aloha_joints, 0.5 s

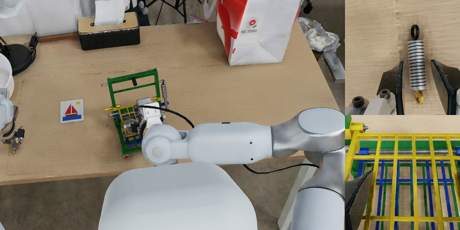R joints 24 63 -70 103 117 -4 68, 622 19 103, 79 13 -60, 16 -99 0, 71. L joints -61 -63 145 -74 -146 28 -3, 636 424 18, 35 14 -93, -3 -99 -16, 24. Camera -122 22 1037, 62 -8 -78, -13 -99 0
[-1.065, -1.097, 2.523, -1.284, -2.549, 0.481, -0.046, 0.24, 0.422, 1.103, -1.216, 1.792, 2.033, -0.071, 1.188, 0.72]

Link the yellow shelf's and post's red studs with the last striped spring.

[-1.054, -1.098, 2.525, -1.281, -2.550, 0.471, -0.045, 0.00, 0.422, 1.103, -1.216, 1.792, 2.033, -0.071, 1.188, 0.31]
